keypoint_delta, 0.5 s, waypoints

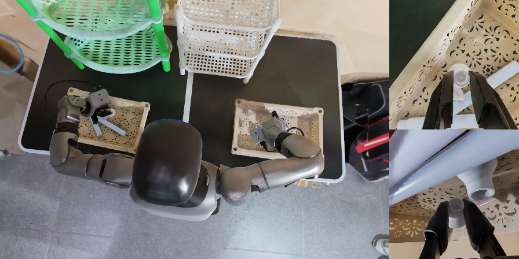R 327 855 223, 45 87 20, -41 0 91, 17. L -306 863 287, 45 87 19, 42 -1 -91, 17. Camera 920, 2 97 24, 100 -2 0

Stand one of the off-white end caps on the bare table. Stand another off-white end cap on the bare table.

R501464499495498518508498487 L502473502495499514510498483
